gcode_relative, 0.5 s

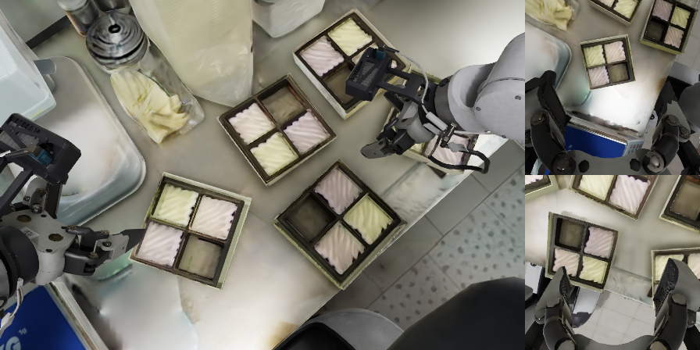R 321 -315 225, 40 22 -89, 33 -94 -9, 94. L 427 71 372, 17 -60 -78, -92 -38 10, 97. Camera 225 -2 881, 22 -18 -96, -64 -77 0

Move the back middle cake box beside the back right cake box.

T1 G91 G1 X-52.5 Y7.6 Z-60.9 A-1.0 B6.1 C1.3 S87.3
T2 G91 G1 X-33.4 Y-70.6 Z-108.1 A8.7 B4.2 C-13.6 S89.6
